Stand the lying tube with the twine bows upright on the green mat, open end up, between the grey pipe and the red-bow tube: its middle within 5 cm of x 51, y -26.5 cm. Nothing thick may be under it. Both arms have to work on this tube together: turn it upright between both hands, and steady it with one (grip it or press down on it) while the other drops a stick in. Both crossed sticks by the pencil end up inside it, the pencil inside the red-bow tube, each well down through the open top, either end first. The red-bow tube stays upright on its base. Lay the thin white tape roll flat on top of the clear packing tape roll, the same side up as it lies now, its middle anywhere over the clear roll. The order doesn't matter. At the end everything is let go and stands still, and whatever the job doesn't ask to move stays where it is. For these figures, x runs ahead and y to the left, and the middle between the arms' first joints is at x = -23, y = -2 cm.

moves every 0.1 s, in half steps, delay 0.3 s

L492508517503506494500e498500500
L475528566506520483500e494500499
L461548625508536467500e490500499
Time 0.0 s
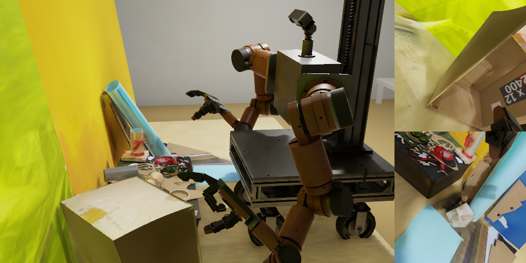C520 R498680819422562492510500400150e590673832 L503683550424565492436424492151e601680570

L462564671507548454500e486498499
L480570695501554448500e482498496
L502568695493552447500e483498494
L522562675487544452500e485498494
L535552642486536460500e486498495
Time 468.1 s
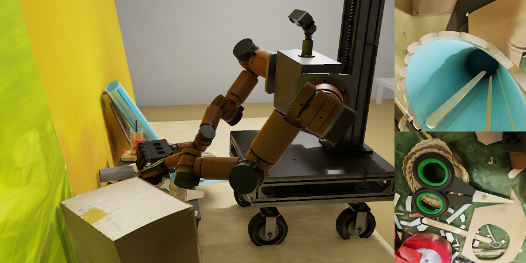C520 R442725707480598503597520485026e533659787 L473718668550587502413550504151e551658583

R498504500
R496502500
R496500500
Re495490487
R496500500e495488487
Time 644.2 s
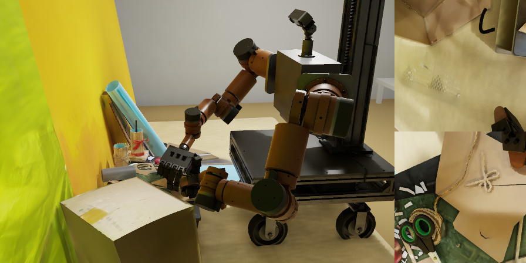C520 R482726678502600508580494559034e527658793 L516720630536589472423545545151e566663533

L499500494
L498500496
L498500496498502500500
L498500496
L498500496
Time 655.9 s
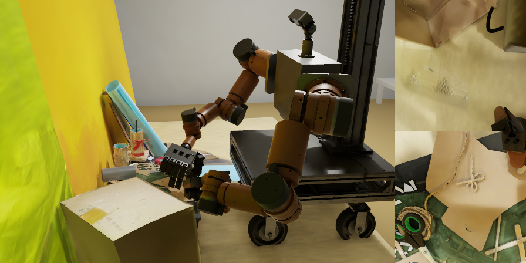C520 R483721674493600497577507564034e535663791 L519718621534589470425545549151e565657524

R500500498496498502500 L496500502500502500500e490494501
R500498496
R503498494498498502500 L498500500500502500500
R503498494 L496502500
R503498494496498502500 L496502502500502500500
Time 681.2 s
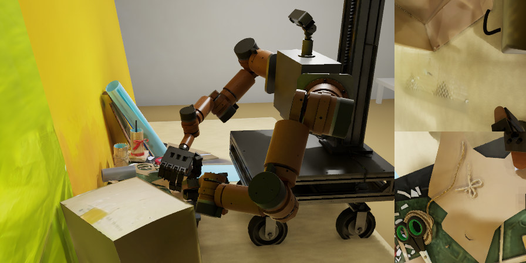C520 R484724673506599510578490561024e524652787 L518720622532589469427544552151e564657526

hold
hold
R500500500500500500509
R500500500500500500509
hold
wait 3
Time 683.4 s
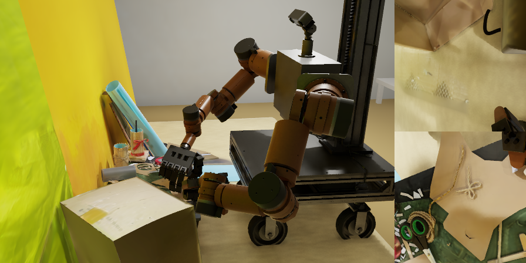C520 R485723672503599511579491561034e523651788 L518720622532589469427544552151e564657526

hold
R500500500502500502489
R500500500502500502489
hold
hold
hold
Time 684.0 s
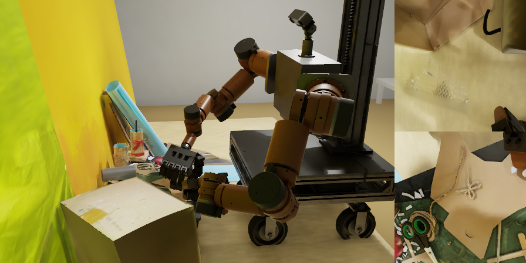C520 R485722672502599512579491561023e522650788 L518720622532589469427544552151e564657526

R500500500500500500493
R500500500500500500493
hold
hold
hold
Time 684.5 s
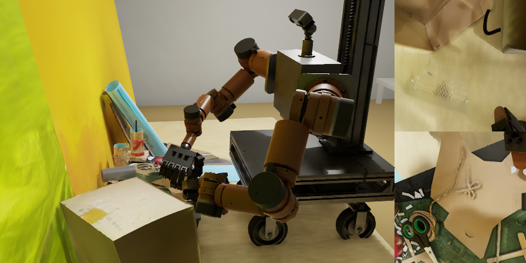C520 R485722672502599512579491561017e522650788 L518720622532589469427544552151e564657526

hold
R500500500500500500495
R500500500500500500495
hold
hold
hold
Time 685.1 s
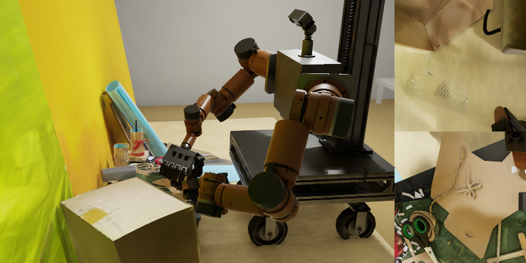C520 R485723672502599512579491561012e522650788 L518720622532589469427544552151e564657526

hold
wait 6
R500500500500500500490
R500500500500500500490
hold
hold
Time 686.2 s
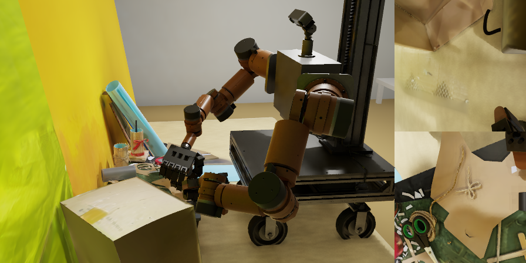C520 R485723672502599512579491561006e522650788 L518720622532589469427544552151e564657526

hold
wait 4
L500490500
L500482500
L498476500
L500474500
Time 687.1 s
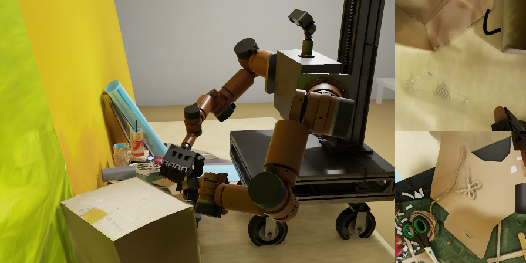C520 R485723672502599512579491561000e522650788 L518720622533589469427545552151e563657526

L500476498
L498478496
L496474496
L496472496
L496474496
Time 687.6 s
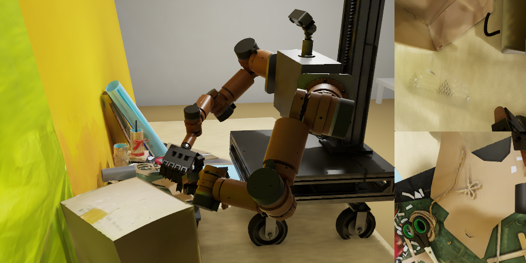C520 R485723672502599512579491561000e522650788 L518714622533589469427545552151e561654524

L496474496
L498478496
R500498500 L497478494
R500494500 L497474494
R500492500 L497474494
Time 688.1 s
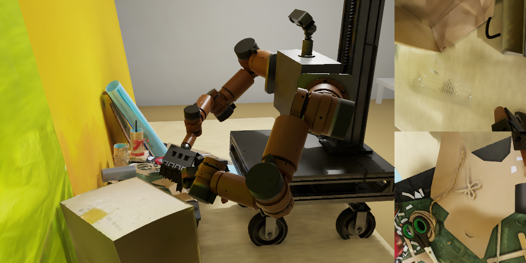C520 R485723672502599512579491561000e522650788 L517707621533589469427545552151e559650521

R500494500 L497474494
R500494500 L497472494e485472486
R500494500 L497474494e485470486
R498496502 L498484496
R500494500 L498482496
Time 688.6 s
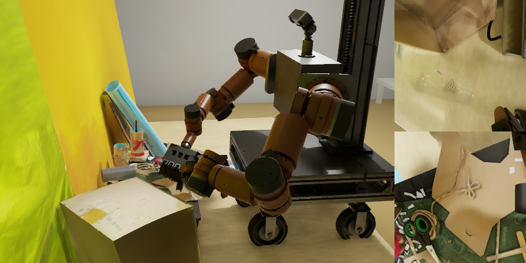C520 R485721672502599512579491561000e520649789 L517700619533589469427545552151e556646518

R500490500 L499476494
R500490500 L497474494
R500490500 L496476496
R500492500 L496480496
R498494502 L498482496
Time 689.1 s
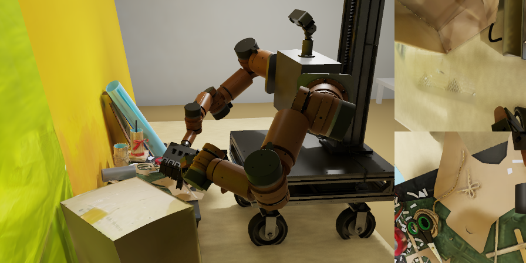C520 R485719672502599512579491561000e519647789 L516694618533589469427545552151e554641516

R500494500 L498482496
R500494500 L498484496e491476491
R500496500 L498490498e493478493
R500492500
R500488500
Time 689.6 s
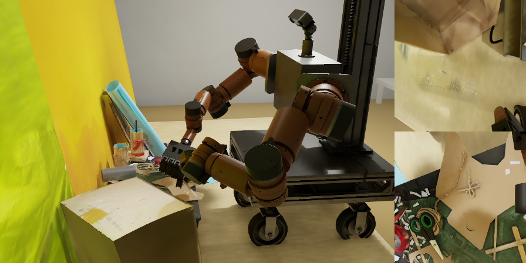C520 R485717672502599512579491561000e517645790 L516688617533589469427544552151e553637514

R500490502
R500490502
R500490500
R500492500
R500494500
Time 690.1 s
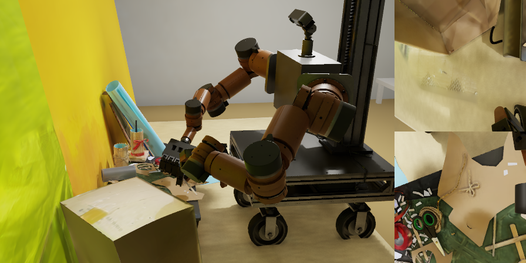C520 R485715672502599512579491561000e515643791 L516688616532589469427544552151e552635513

R500494500 Le496486496
R500494500 Le494484495
R500496500
R500496500
R500494500e490484499
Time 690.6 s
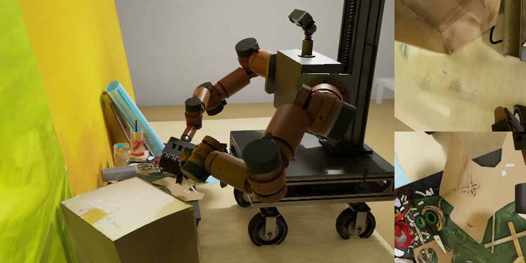C520 R485713672502599512579491561000e513641791 L516688616533589469427544552151e551634513

R500496502e490484499
R498496502
R500496500
R500496500
R500496502 Le496486498
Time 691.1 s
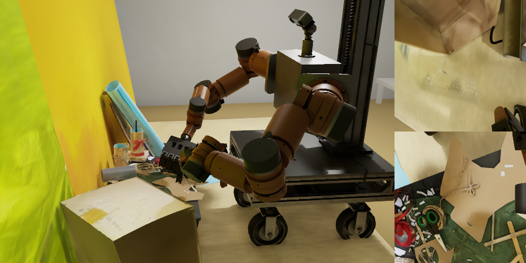C520 R485712672502599512579491561000e512639791 L516688616533589469427544552151e551633513

R500496502 Le494484495
R500496500
R500496500
hold
hold
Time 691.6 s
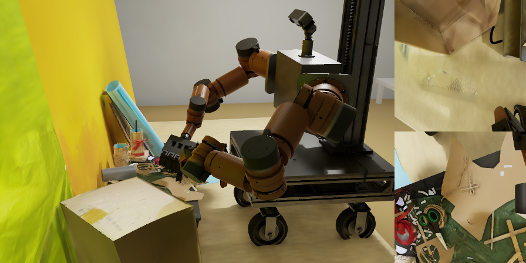C520 R485711672502599512579491561000e511637791 L516688616532589469427544552151e551631512

hold
hold
hold
hold
R489482511499494506500
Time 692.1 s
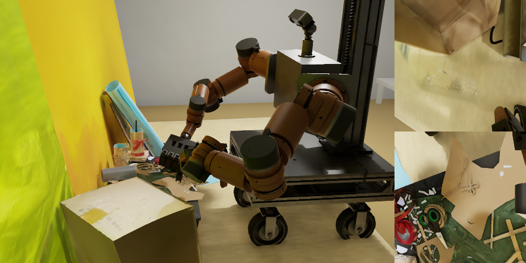C520 R485710672502599512579491561000e510636792 L516688616533589469427544552151e551631512

R476464522501490514500
R460446532500486522500
R453436541501480528500
R449436543501480528500
R447434545501480528500
R443440546505484529500
